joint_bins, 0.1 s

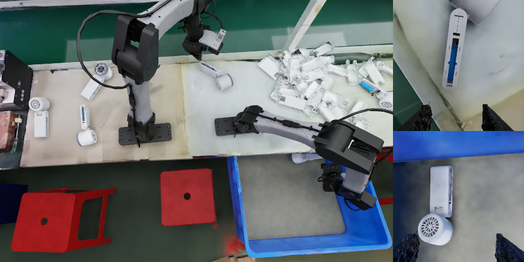R joints -131 142 84 -31 -28 -39, -206 -546 -113, 35 -31 -89, -93 -3 -36, 64. L joints -36 107 90 -71 14 84, 262 -57 121, -13 -21 -97, -86 51 1, 43. Camera -247 12 859, 27 -3 -96, -10 -100 0

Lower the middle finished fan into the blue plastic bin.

126 120 125 123 131 125 176 133 125 124 129 128 128 120
